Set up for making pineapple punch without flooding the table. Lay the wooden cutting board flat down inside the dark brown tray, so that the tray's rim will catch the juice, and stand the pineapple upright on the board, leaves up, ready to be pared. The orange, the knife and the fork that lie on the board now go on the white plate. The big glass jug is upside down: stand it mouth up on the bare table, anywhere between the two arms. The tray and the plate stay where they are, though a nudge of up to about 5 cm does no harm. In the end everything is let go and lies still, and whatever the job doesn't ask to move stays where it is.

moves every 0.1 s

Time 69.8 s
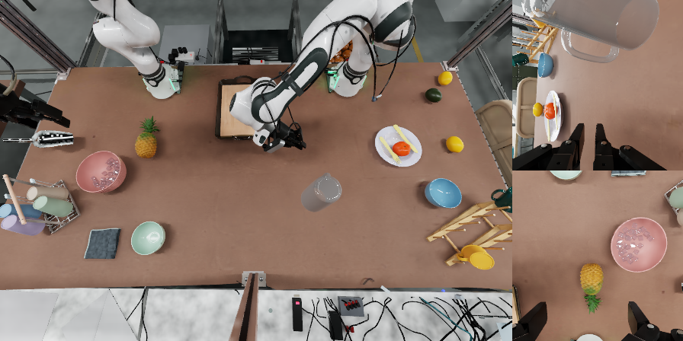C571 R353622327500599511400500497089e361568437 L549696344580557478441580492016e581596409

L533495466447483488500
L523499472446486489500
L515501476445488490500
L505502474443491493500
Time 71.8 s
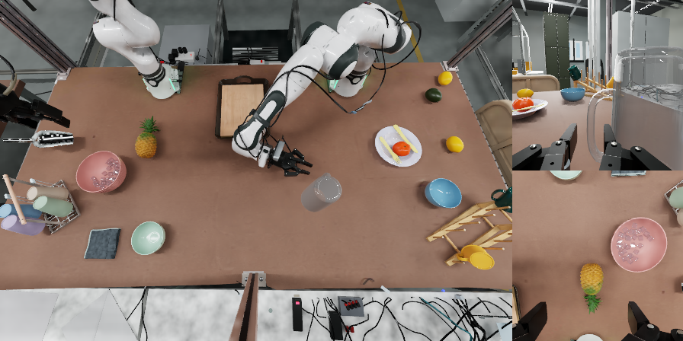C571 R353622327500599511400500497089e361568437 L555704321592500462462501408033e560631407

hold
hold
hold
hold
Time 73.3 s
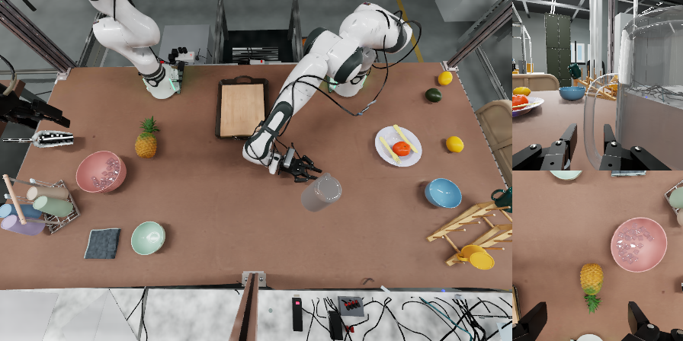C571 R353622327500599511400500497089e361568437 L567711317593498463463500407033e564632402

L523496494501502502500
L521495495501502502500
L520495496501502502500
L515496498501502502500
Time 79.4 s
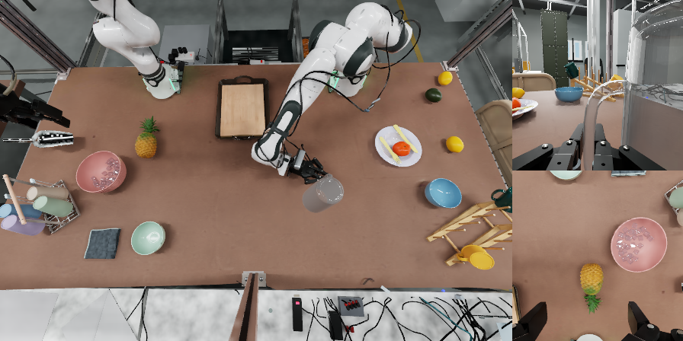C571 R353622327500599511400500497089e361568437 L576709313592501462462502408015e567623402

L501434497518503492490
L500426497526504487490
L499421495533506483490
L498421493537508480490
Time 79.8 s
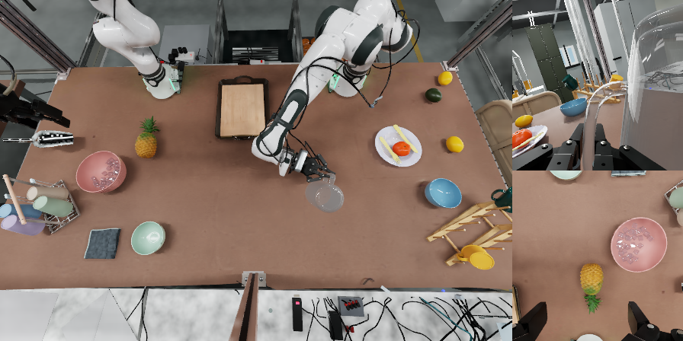C571 R353622327500599511400500497089e361568437 L577697312592503460462535414016e570614404

L496426488538509478490
L495431484538509477490
L492435480537509476490
L490436477536509476490
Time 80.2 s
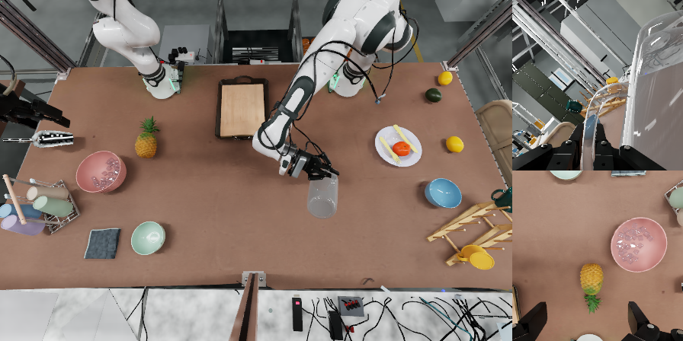C571 R353622327500599511400500497089e361568437 L576687308589504455468576444016e574606406

L487440474535508475490
L484442471535508474490
L481445469535508473490
L478447466535508473490
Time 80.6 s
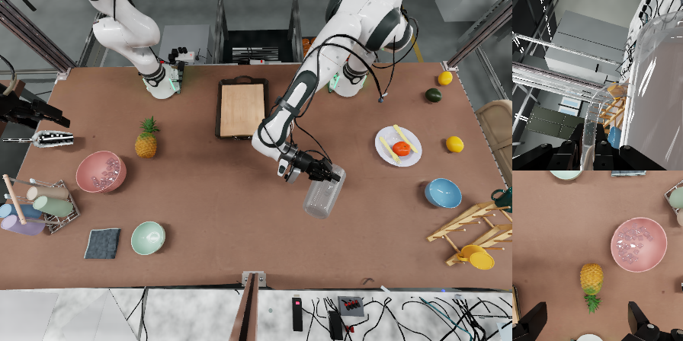C571 R353622327500599511400500497089e361568437 L573681301586504449486598485016e576604406

L474453464534507473490
L472457463534507472490
L471463462534507470490
L469469461534507469490
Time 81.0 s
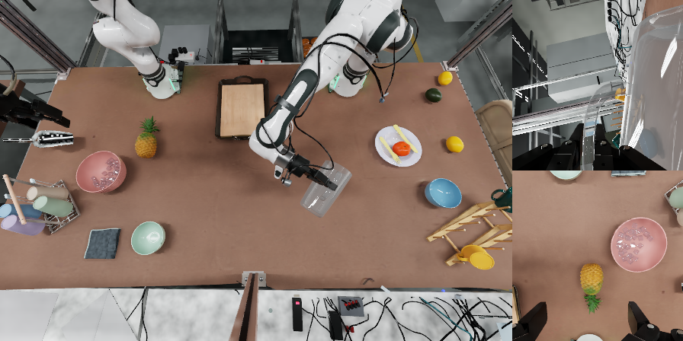C571 R353622327500599511400500497089e361568437 L567678293582505444512596526015e576606404

L469477463533507468490
L469482464533507468490
L469486467533506467490
L469487467533506466490
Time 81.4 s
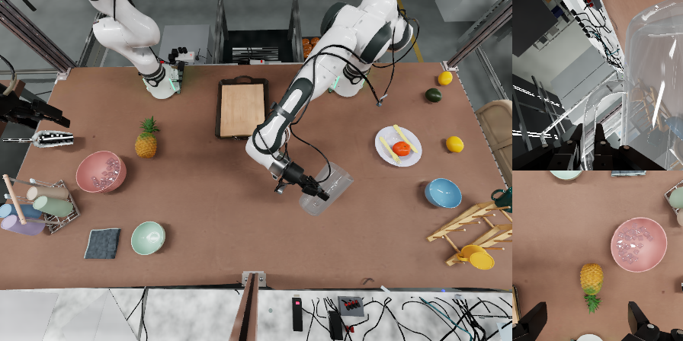C571 R353622327500599511400500497089e361568437 L561683285579506439540571558015e573613401

L470489470533506465490
L472491473533507464490
L475493477531507464490
L477493480530507465490
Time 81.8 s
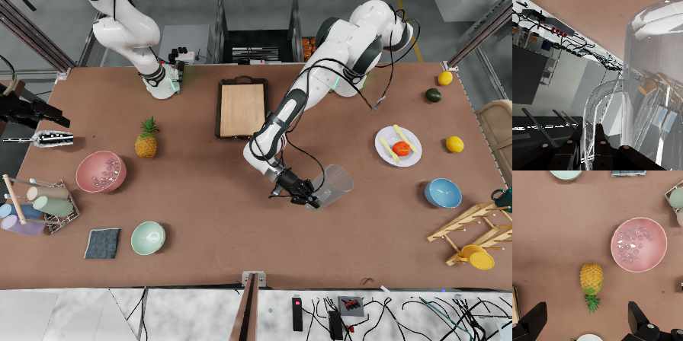C571 R353622327500599511400500497089e361568437 L555690280576506435559536572015e571621399

L480497483525505469490
L482500485520504472490
L484498486513503479490
L486496488507502483490
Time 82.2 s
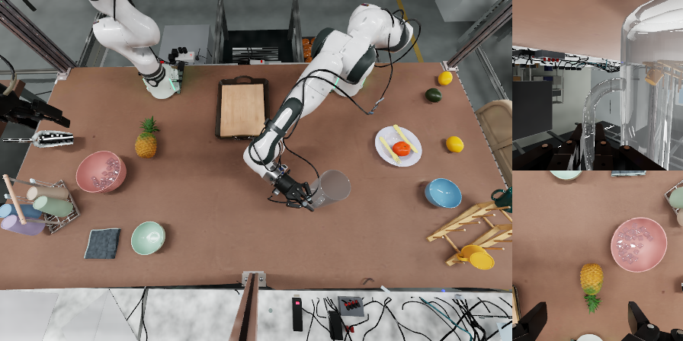C571 R353622327500599511400500497089e361568437 L553700278574506433568500574015e570629397

L488489490503501489490
L490485493500501492490
L491482494499500494490
L492481495498500494490
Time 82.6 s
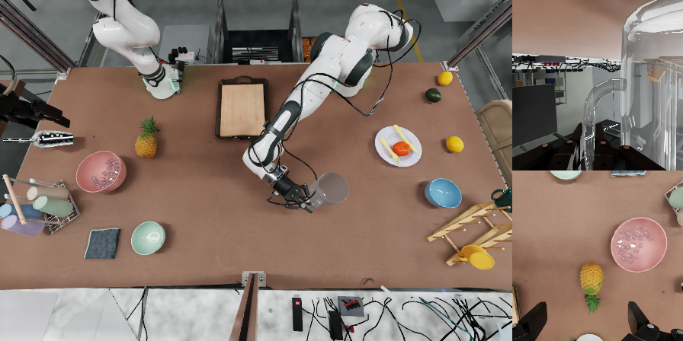C571 R353622327500599511400500497089e361568437 L552701277573505432568496573015e569632397

L492481495498500495490
L492481496498500495490
L492481496498501495490
L493481497498501495490
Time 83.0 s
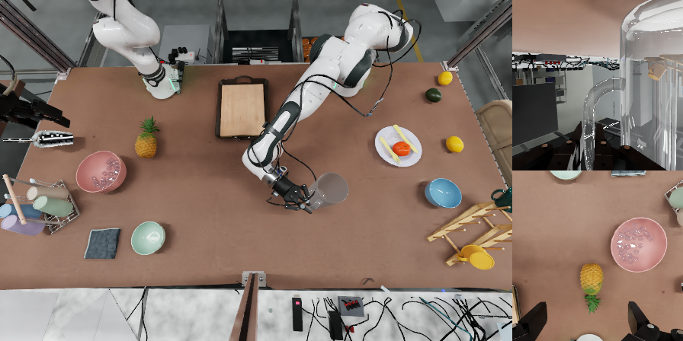C571 R353622327500599511400500497089e361568437 L551701276573504432568495573015e569633397

L495483498499500496490
L497486500499500497490
L499490500
L500495500
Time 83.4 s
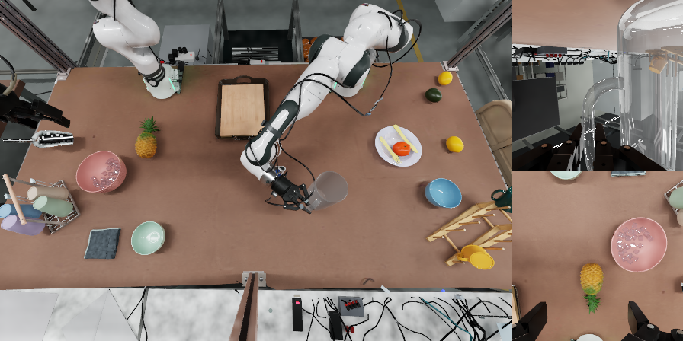C571 R353622327500599511400500497089e361568437 L550697276573500432568494573016e569634397

L501498500
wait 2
L502504501
L502508501
L502512501
L501514501
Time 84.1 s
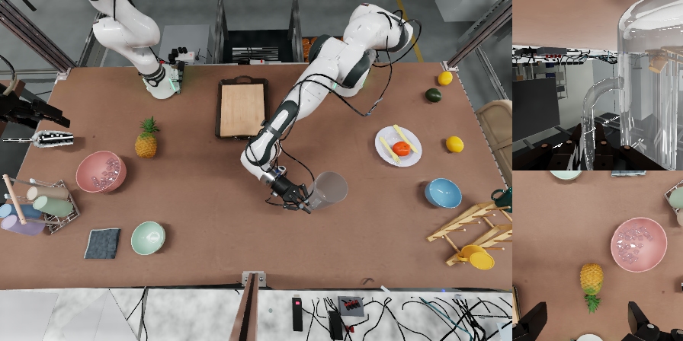C571 R353622327500599511400500497089e361568437 L550698276573500432568493573016e568634397

L501514500
L500513499
L500511499
L499510498
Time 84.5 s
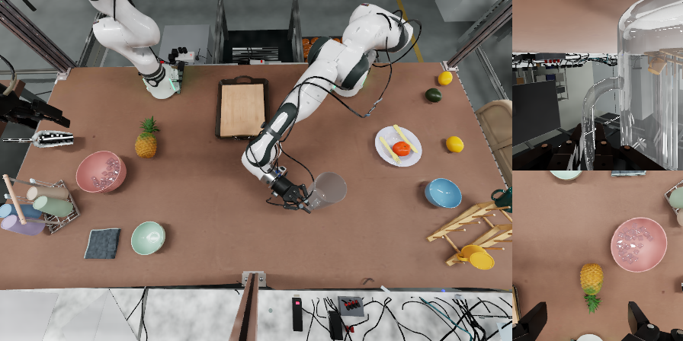C571 R353622327500599511400500497089e361568437 L550701277573500432568492573016e568636397

L498510497
L499512498
L499512498
L499512498
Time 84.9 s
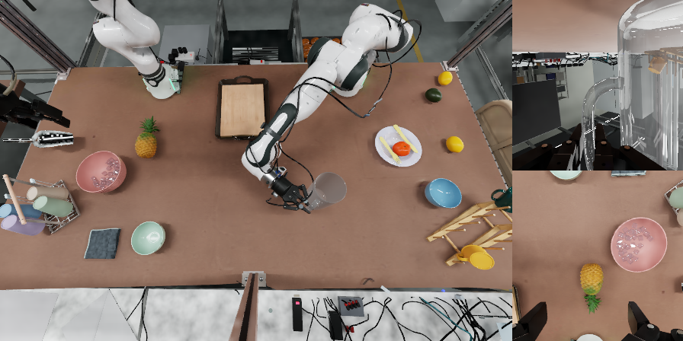C571 R353622327500599511400500497089e361568437 L550701276573499432568492573016e568636397

L499512499499500502517
L499512499499500502517
L499511499499500502517
L499515500499500504510
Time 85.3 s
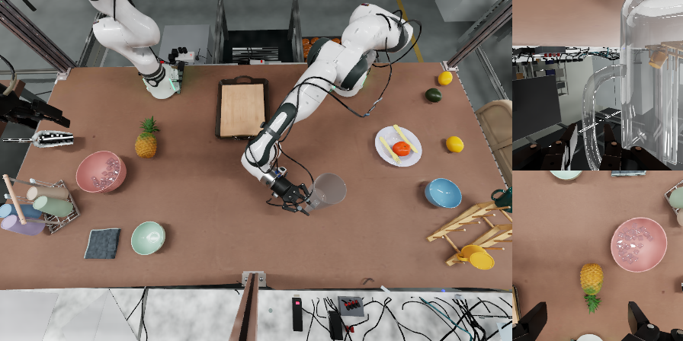C571 R353622327500599511400500497089e361568437 L550698276573497432568492573033e568637397

L500522502501500505500
L501524502501500505500
L501521502501500505500
L501515501500500505500
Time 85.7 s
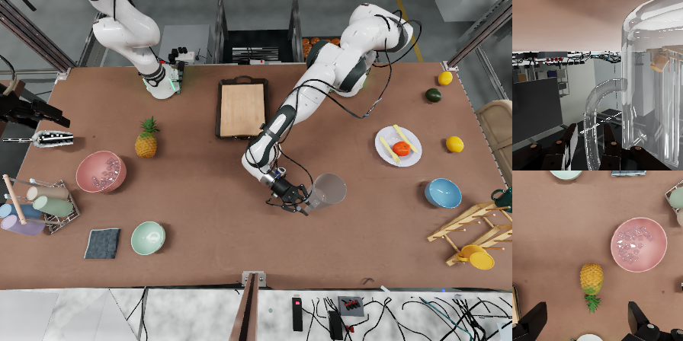C571 R353622327500599511400500497089e361568437 L550703276572498431568492572032e568639397

L502508501500499504500
L502502501501499503500
hold
hold
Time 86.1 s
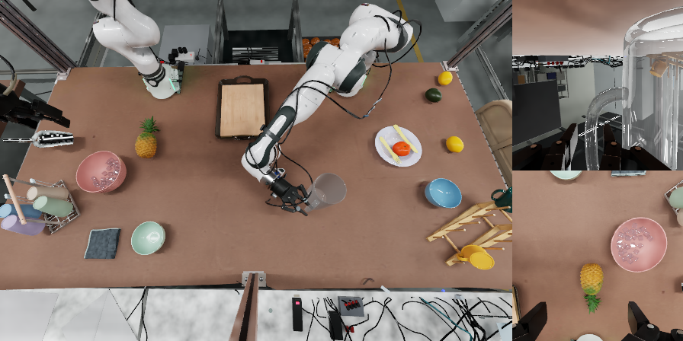C571 R353622327500599511400500497089e361568437 L550704276573499432568494573032e568640397

L502499500
L502499500
L502499501
L501499501
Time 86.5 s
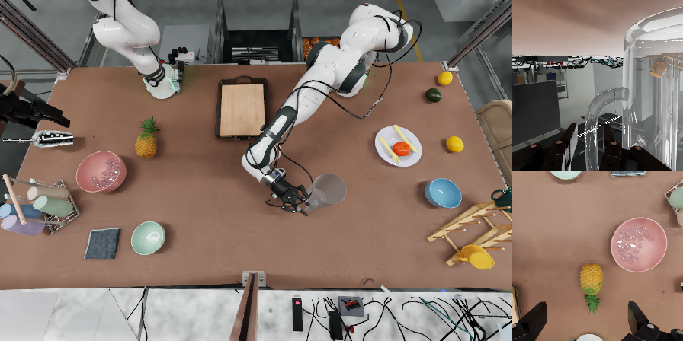C571 R353622327500599511400500497089e361568437 L550704276573500432568494573032e568640397

hold
hold
hold
L501500502
L501500502
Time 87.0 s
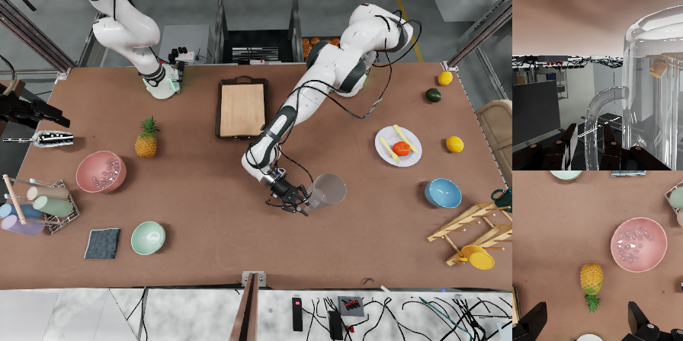C571 R353622327500599511400500497089e361568437 L550704276573500432568494573032e568639397

hold
hold
hold
hold
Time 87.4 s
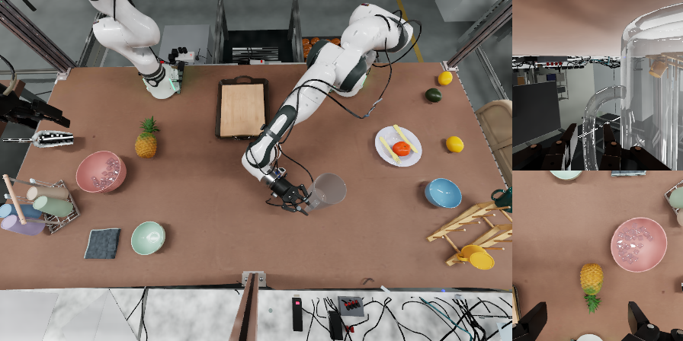C571 R353622327500599511400500497089e361568437 L550704276573500432568493573032e568638397

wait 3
R501510507 L492501506
R502520514499501500500 L485500513
R503536525498502500500 L478498520
R504547535496502500500 L473495525
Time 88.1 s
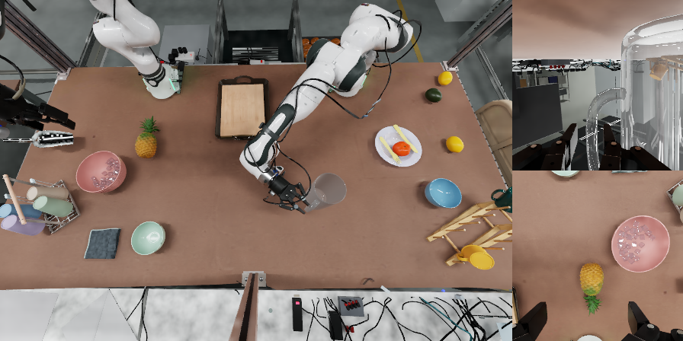C571 R353628329500599511400500497089e361568440 L546705279572502431569493572032e567638398

R506558548495503500500 L468485531
R508565557494504501500 L465476535
R508570563493504502500 L471456530
R508573566492504502500 L478440523
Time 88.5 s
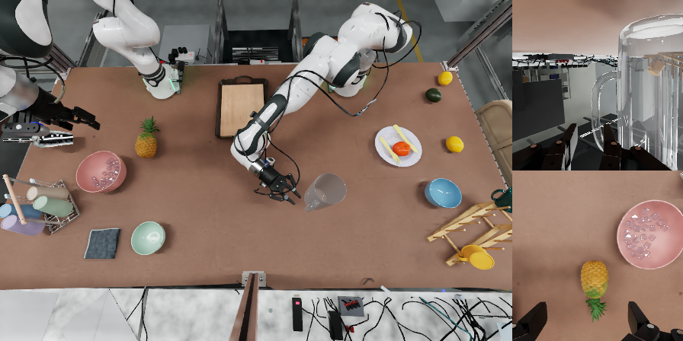C571 R355647341502600508400502500089e360566454 L536698287572501431569494572032e564635402

R506573566492504502500 L488435515
R505573565492504502500 L496437511
R504571563492504503500 L501450509
R504571562492504503500 L502463509
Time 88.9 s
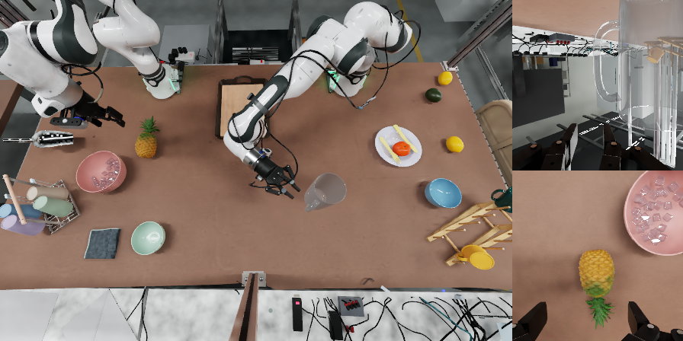C571 R358670357502600503400502503089e359567469 L533680289572502431569495572032e564624405

R503568559492504503500 L502480508
R502565557492504503500 L502493507
R501556550492504503500 L502499506
R500549544492504503500 L502501505
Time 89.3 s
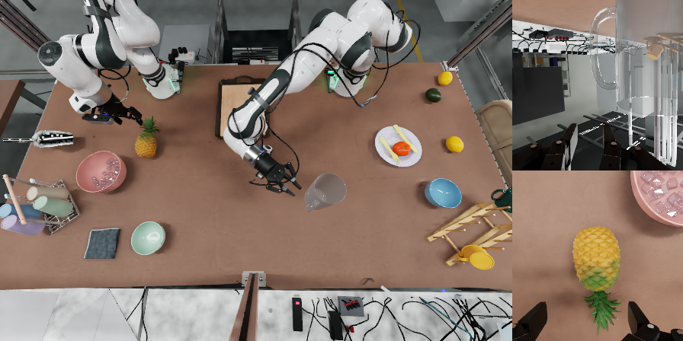C571 R360691372501600499400502506089e358569479 L533677290572502431569494572032e565620406

R500536535493503502500 L501500505
R499527527494503502500 L500498504
R498514517495502502500 L500498503
R497504509496502503500 L499499502
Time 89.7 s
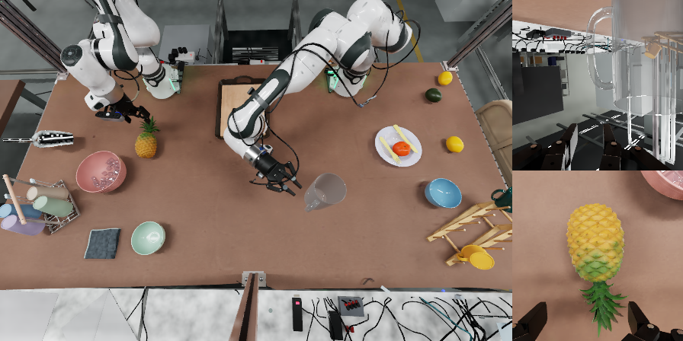C571 R361700380502600497400502508089e359570482 L534677291573501431569494573032e565620406

R497498504496501503500
R496496502496501503500
R496496502496501502500
R496496503496501502500
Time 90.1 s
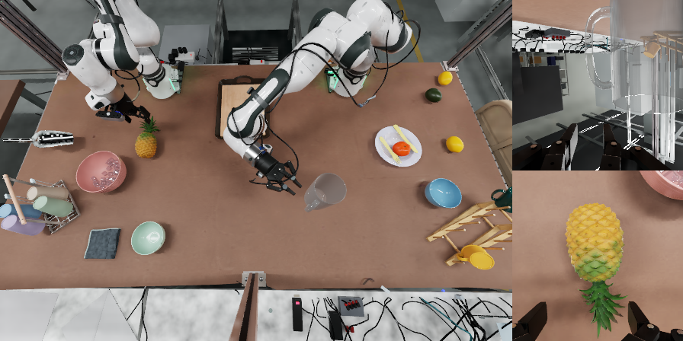C571 R360700380501600496400501508089e359570483 L534676292573501432568493573032e565620406

R497497503497501502500
R499498503
R500499502 L498501499
L498501499
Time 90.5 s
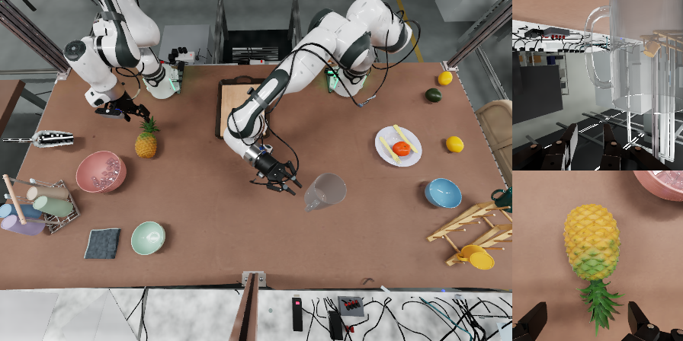C571 R360699381499600493400500509089e359572487 L534676291573500432568493573032e565621406

L498500499
hold
hold
hold
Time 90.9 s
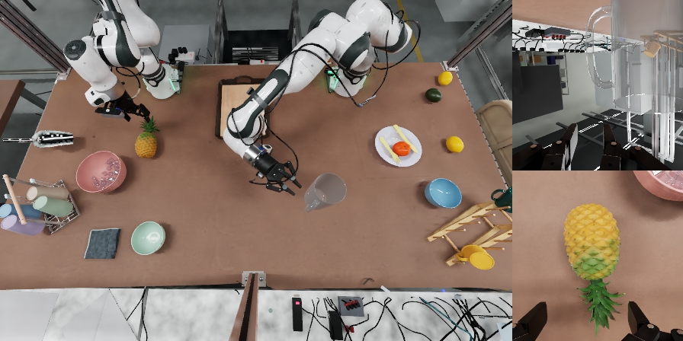C571 R360699381499600493400500509089e359572488 L533676291573500432568493573032e564621406

hold
hold
hold
hold
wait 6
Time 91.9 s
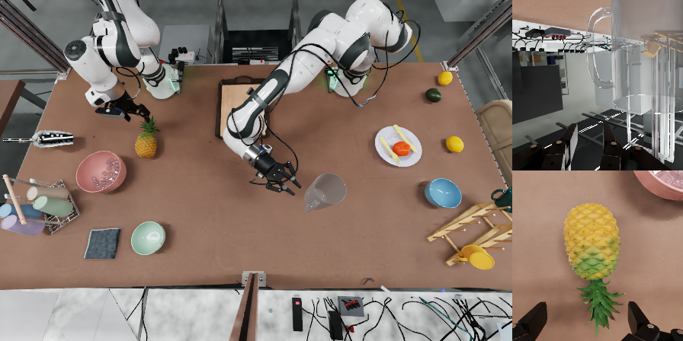C571 R360699381499600493400500509089e359572487 L533676291573500432568493573032e564621406

hold
hold
hold
hold
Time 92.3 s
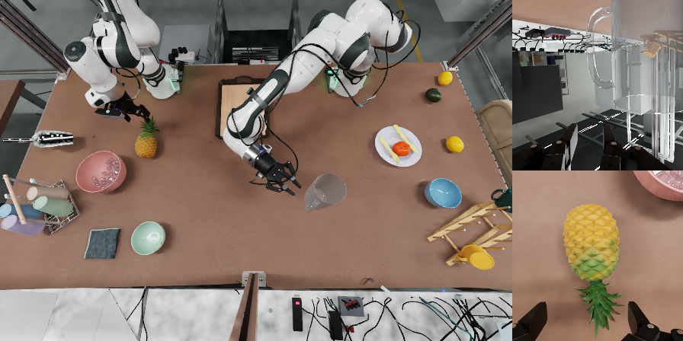C571 R360699380499600493400500509089e359571486 L533676291573500432568493573032e564621406

hold
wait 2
R500511499
R499522497
R499538496
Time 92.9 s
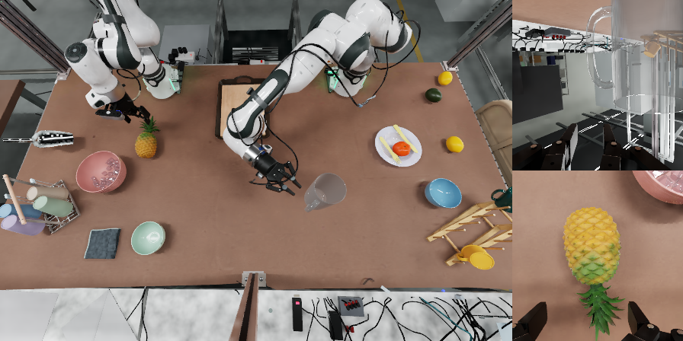C571 R360701379499600492400500509089e359570482 L533676291573500432568493573032e564621406

R499551496501501500500
R498556498
R498556500
R499548501
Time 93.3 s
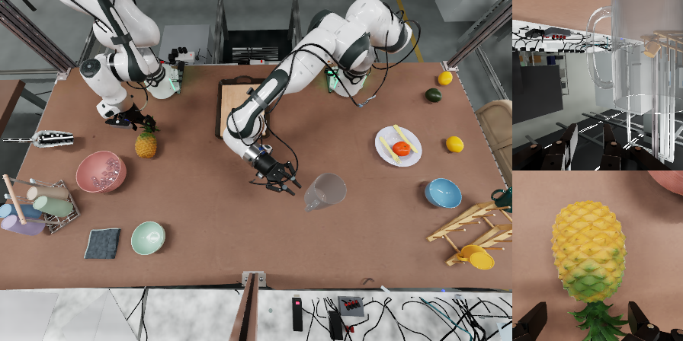C571 R359716378498600491400499509089e360566463 L533676291573500432568493573032e564621406

R500540501
R501527500
R501517498
R501511498
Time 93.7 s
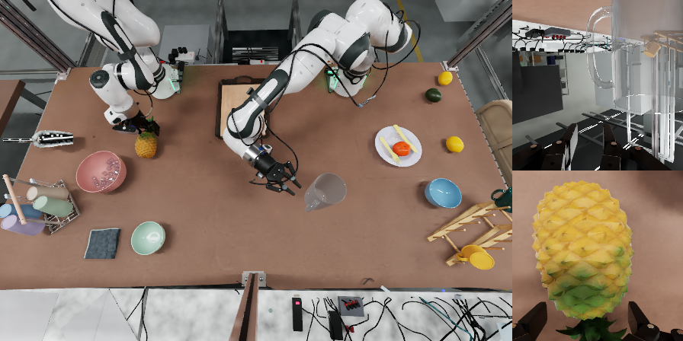C571 R359725378498600493400499509089e361566448 L533676291573500432568493573032e564621406

R501508498
R502505499
R502503500
R502502501
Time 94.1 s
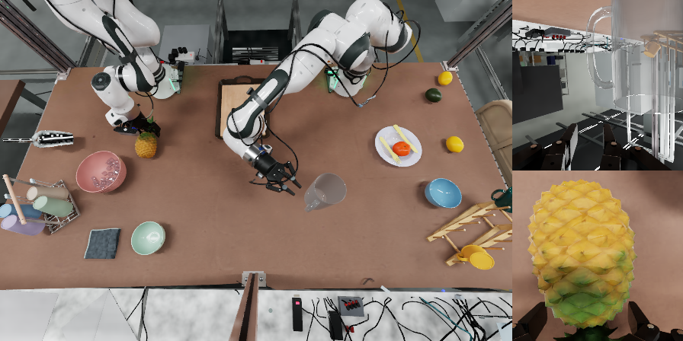C571 R359727377498600493400499509089e361567444 L533676291573500432568493573032e564621406

hold
R501500501500501498460
R501500501500501499460
R501500501500500499460
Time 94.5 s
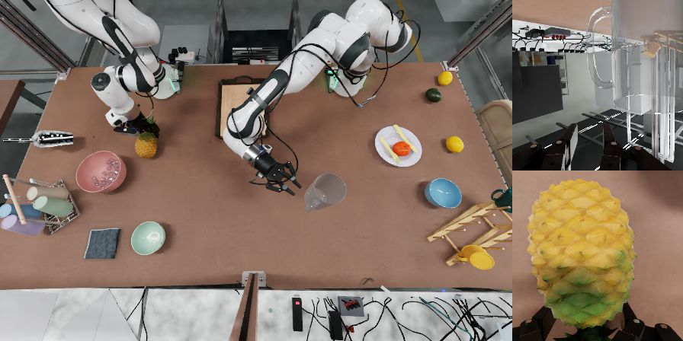C571 R359727377499600493401499511065e361567444 L533676291573500432568493573032e564621406

R500500501500499500460
R500500502500499500460
R500500503500499500460
R500500503500499500460
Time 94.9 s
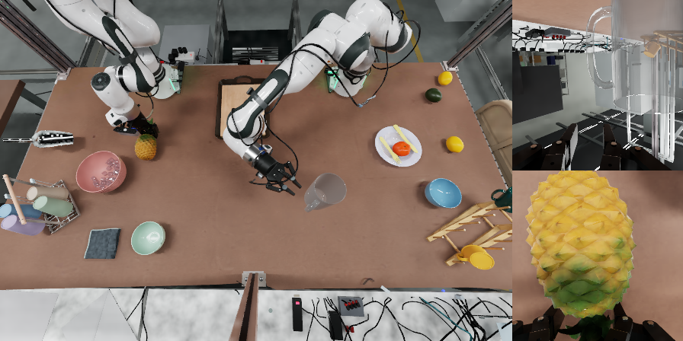C571 R359727377499600493401500510055e361567444 L533676291573500432568493573032e564621406

R500500503500499500460
R500500503
R500500503
R500500503
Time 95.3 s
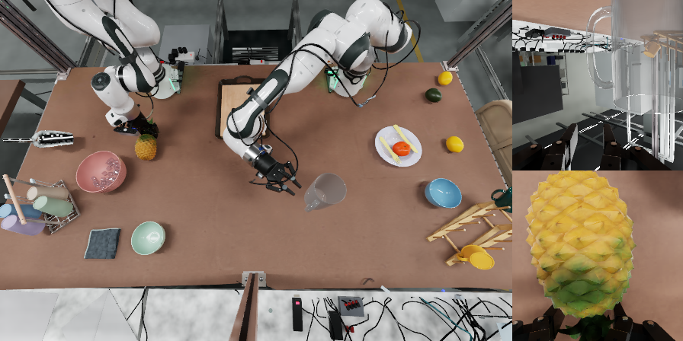C571 R359727377499600493400500510055e361567444 L533676291573500432568493573032e564621406

R500500503
R500500503
R500500503
R500500503
R500500503
R500500503
R500500503
R499500503
R500500503
R500489503503500500490
R500477503505500500490
